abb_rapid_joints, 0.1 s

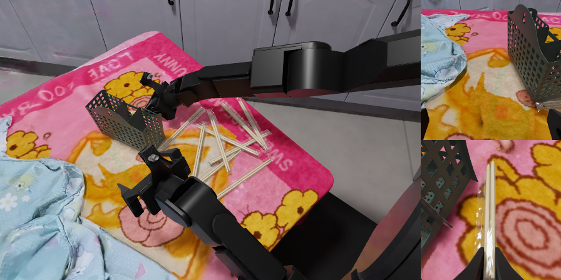R joints -53 -8 46 -16 -32 15 14, 657 51 13, 62 50 -61, 58 -81 -7, 9. L joints -2 -6 2 113 5 0 -42, 442 236 149, 93 1 -36, 0 -100 -3, 99. Camera 114 388 739, 38 -43 -82, -75 -66 0
T_ROB_R: MoveAbsJ [-53.3,-7.8,45.6,-15.6,-31.7,15.3,13.6], vmax, fine, tool0;
T_ROB_R: g_MoveTo 9.2;
T_ROB_L: MoveAbsJ [-2.0,-5.9,1.9,112.7,4.6,-0.2,-41.9], vmax, fine, tool0;
T_ROB_L: g_MoveTo 99.4;

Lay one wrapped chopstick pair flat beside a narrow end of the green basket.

T_ROB_R: MoveAbsJ [-52.2,-6.4,45.4,-20.3,-31.6,14.6,16.5], vmax, fine, tool0;
T_ROB_R: g_MoveTo 4.6;
T_ROB_L: MoveAbsJ [-2.0,-5.6,1.6,112.8,4.2,0.0,-41.9], vmax, fine, tool0;
